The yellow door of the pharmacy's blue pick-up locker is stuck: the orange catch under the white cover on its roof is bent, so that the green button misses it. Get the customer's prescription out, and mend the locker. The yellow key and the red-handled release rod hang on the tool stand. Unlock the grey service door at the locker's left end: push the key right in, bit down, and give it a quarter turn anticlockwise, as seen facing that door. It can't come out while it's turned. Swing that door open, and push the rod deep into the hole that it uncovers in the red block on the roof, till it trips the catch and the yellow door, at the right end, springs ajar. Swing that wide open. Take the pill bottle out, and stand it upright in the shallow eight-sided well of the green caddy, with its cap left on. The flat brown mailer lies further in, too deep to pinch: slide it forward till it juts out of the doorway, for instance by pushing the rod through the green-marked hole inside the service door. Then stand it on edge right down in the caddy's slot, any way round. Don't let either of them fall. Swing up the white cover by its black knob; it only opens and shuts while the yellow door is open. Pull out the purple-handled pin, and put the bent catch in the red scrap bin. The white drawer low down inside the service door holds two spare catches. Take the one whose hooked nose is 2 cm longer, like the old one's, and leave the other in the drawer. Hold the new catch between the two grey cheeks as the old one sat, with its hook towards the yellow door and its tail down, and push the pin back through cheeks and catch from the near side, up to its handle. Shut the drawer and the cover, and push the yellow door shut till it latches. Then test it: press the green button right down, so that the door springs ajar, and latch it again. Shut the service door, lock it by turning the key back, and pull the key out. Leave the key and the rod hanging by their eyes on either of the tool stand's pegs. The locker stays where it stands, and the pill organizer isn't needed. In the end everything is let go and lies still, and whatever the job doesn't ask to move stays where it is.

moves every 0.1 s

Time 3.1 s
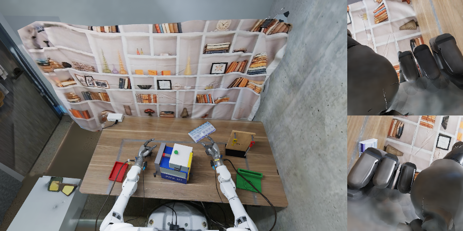C550 R552789428413489548461454420095e591773283 L462797427593486534479555581096e417772290

R514499490501506496491
R529499481502513492491
R540500471503518489486
R542500467504521488490
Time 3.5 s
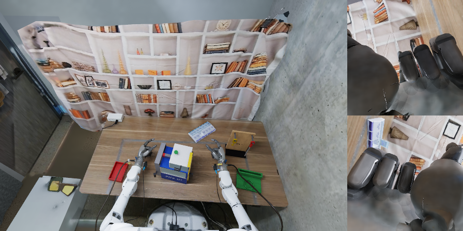C550 R565789420424498565440463429077e594773273 L462797427593486534479555581096e417772290

R544500467504522488486
R545499469504523489489
R549498474503524488485
R550497477503525487489
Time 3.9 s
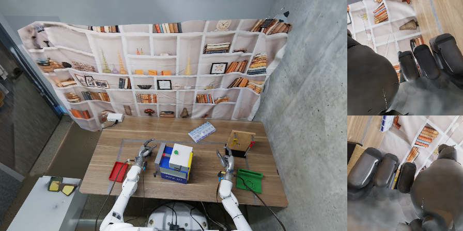C550 R584788408452506587414480454054e595774261 L462797427593486534479555581096e417772290

R550494488503524487486
R548494497502523487489
R540492510502519489489e477511513
R532492518502515491493e472512521
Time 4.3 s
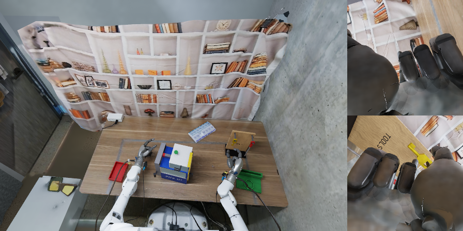C550 R601785408480509598402499481034e590776261 L462797427593486534479555581096e417772290

R520496513501508496500
R510498506500503499500
R502500501
hold
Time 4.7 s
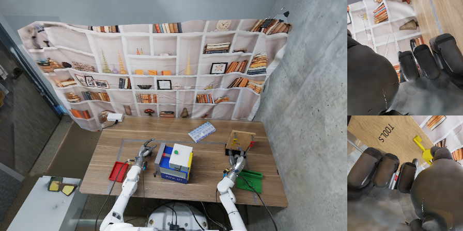C550 R605784410486510598401501485032e587777265 L462797427593486534479555581096e417772290

hold
hold
R502500510
R504500520501501501500
R504499524e483504523
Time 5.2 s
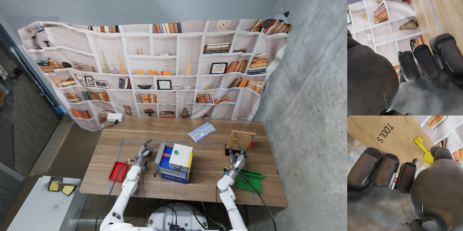C550 R606784414486509599401501486032e586778269 L462797427593486534479555581096e417772290

R501500524e481504522
R503501519
R502500517
R500500510501500500469
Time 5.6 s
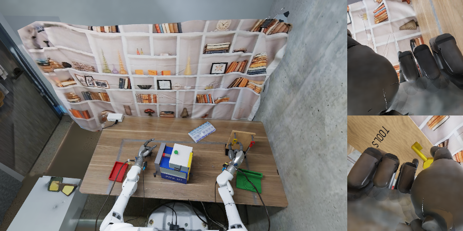C550 R607785422487508599401500487019e581778276 L462797427593486534479555581096e417772290

R498500504500500500469e494501504
Re495502500
hold
hold
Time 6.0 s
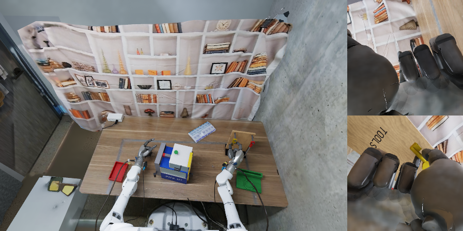C550 R606784422487508599401500487005e581778277 L462797427593486534479555581096e416771290

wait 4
R501497500500493500497 L503479499501503506493
R501492500500486500497 L505459499501507512493
R501493494500490499497 L512441497506510517489
R500494488501497499497 L519437495508511519492
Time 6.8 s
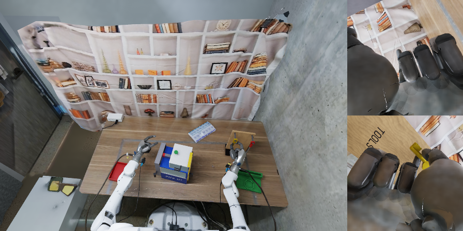C550 R606783421475509596403500475005e586777273 L466782426597502524478548585082e406766290

R496497483 L531439492511512520490
R497497479 L537441490513512521493
R486488476501499492497 L545450486513511520490
R474480475500499483497 L550455484514509520492
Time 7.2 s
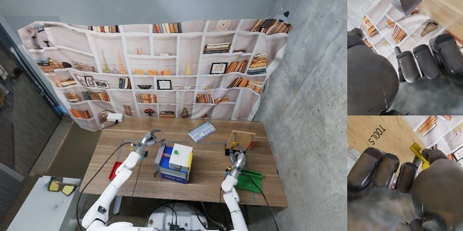C550 R602781413475512596404508474005e587777265 L480762421595527513480525595066e399757295

R457471478500497475497 L555462481514508519491
R446467481500496470497 L558465479514507517494
R440464485500496469497e507497487 L560470478513505516491
R439463487500497470497e505497493 L561472476512504516493
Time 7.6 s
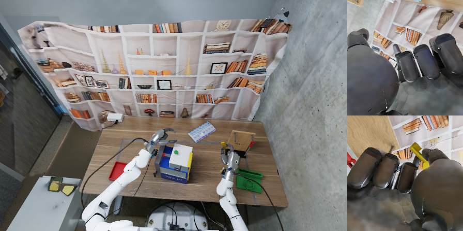C550 R582768407480525595417547470005e592775258 L501750413587548514483502599051e399754301

R440462489500497471497 L561473476512504514492
R439461491500497471497 L561473476512504513494
R438461492499497471497 L554477479510503511494
R438461492498497471497 L548478481508503509500
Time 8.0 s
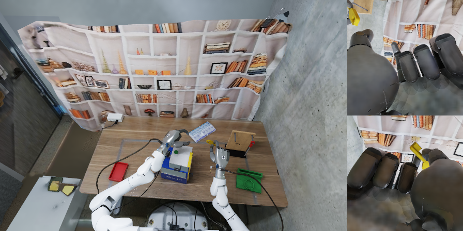C550 R560755405492536593446577466005e597773261 L522742404577560520487484598040e405753311

R445465493498497475497 L528486488504502505500
R451470494498497480497 L512493494
R470483496499498489497
R487492498
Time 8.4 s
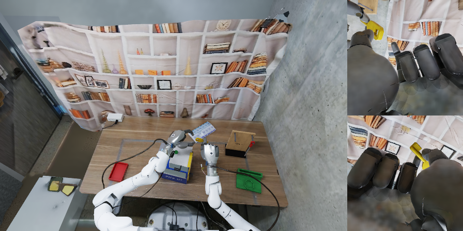C550 R545746403499540591465586462005e601770270 L527739402576562520489481598039e408752315

R497499500
R498498500
R499498500
R499498500
R499498500
R499498500
hold
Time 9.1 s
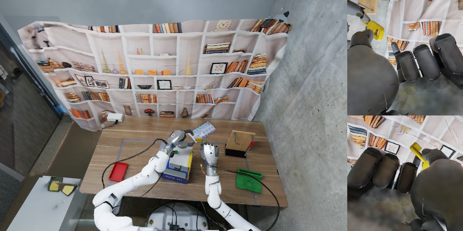C550 R545746403499540591466586462005e601770271 L527739402576562520489481598039e408752315

hold
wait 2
L511503503494501500500
L522505506489502500500
L526503504491502499500
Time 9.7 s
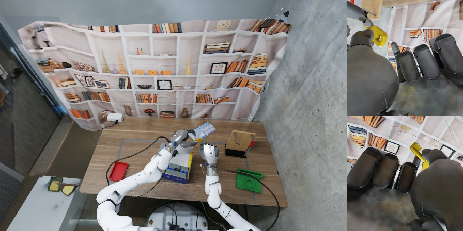C550 R545745403499540592466586462005e601770271 L532741403576564513491490599039e413752319

L523502503495501499500
L520506501
L519506499
L512503499500501500462
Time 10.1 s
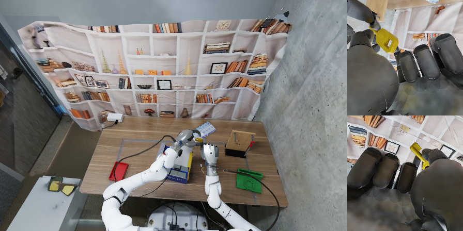C550 R545745403499540592466586462005e601770271 L540743403576564510492494599023e419752322

L505501499500501500462
L500500501500500500495
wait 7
R500500500500500500525
R500500500500500500525
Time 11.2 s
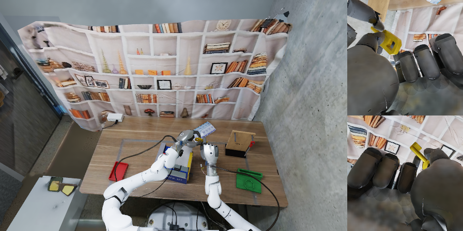C550 R545745403499540592466586462017e601770271 L540744403576564510492494599007e420752323

R500500500500500500515
L501499499
L501499499
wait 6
R501494487
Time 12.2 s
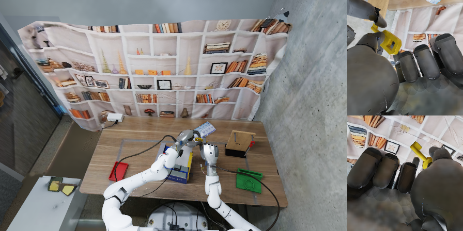C550 R545745403499540592466586462026e601770271 L540744403576564510492494599007e420752323

R501488473
R508489467500500503500 L485498500
R515493468500501506500 L471497500499501499496
R533509486501503512500 L452504502497501497496
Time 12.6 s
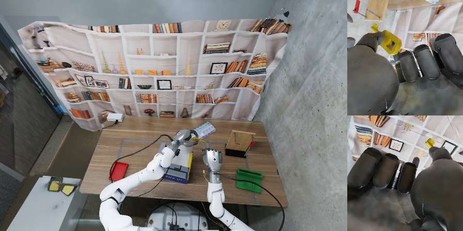C550 R548741391497539592460584463026e604767261 L533742403577563508494495600007e413751319

R546522502502504517500 L442510502496501496496
R558531511502506519500 L433514502496501496496
R562531513503506519500 L429513500497502496496
R565532513503506519500 L426515501497502496496
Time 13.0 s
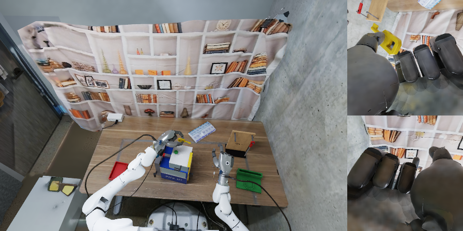C550 R569753394491532594436571470026e601769252 L510744403582557501499500600007e397748305

R566532513503507520500 L425517502498502496496
R565532513503507520500 L426519501498503496496
R564532513503506520500 L427522500498503496496
R564532513503506520500 L428526500499502495496
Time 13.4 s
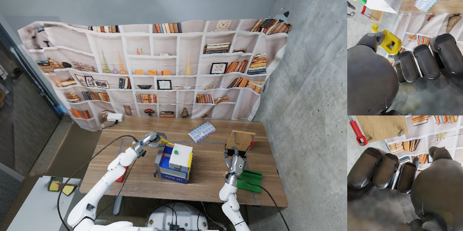C550 R593765398489524596416549478026e595772250 L483749403586551494506501600007e388744293

R564531514503506520500e479513510 L430530498499501494496
R563530514503506521500e478513514 L434539497499500493496
R565531513503507521500 L437543496500500492496
R563529512503506520500 L448552493500500491496
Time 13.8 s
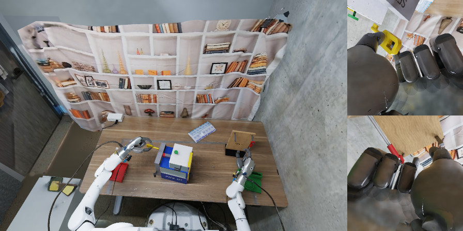C550 R617778402490516598404523486026e589776256 L459762401591542492510499600007e390748290

R560529512503505520500 L457559491500499491496
R553525511503505517500 L474563487501498493496
R547522510502505515500e492503525 L484563485502498495496
R527512506501503508500 L497554484
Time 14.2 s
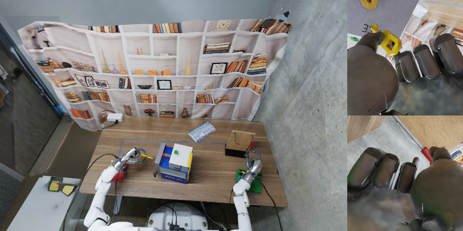C550 R634787406492510599400502492026e588777265 L449783395594534492510495599007e401759295

R511503501501502503500 L503545487501498499496
R502499500 L502523493
L499508499
L497499502
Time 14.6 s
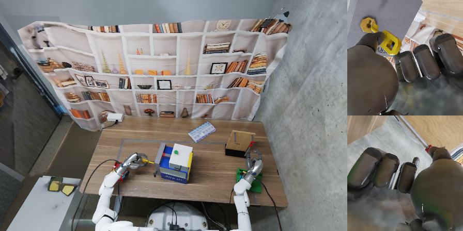C550 R637788406493509599400500493026e587777266 L451795392594534494509494599007e408763299

L498499501
L498500500
L498500500
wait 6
L503500499
L507500499
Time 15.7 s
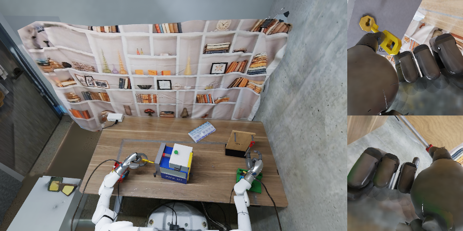C550 R637788406493509599400499493026e587777266 L450794392594533495508494600007e408763299

L510500498
L510500497
L508500497
L507501497
